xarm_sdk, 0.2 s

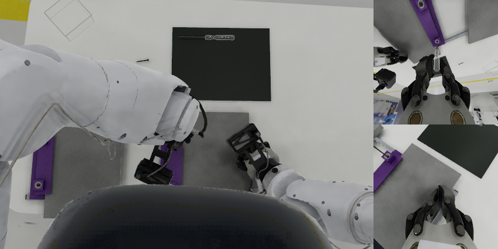R 336 -117 43, 57 48 -66, 65 -76 1, 0. L 323 49 167, 0 -2 -100, 32 95 -1, 12. Camera 183 0 1062, 18 2 -98, 10 -100 0
right.set_servo_cartesian([335.8, -117.3, 43.1, 179.4, -48.6, 40.9])
right.set_gripper_position(0)
left.set_servo_cartesian([323.1, 48.6, 167.1, -179.2, 0.6, 161.6])
left.set_gripper_position(85)

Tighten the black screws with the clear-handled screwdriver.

right.set_servo_cartesian([333.0, -118.4, 40.2, 179.8, -48.1, 40.6])
left.set_servo_cartesian([322.0, 51.6, 166.2, -179.8, -0.1, 150.3])
left.set_gripper_position(36)
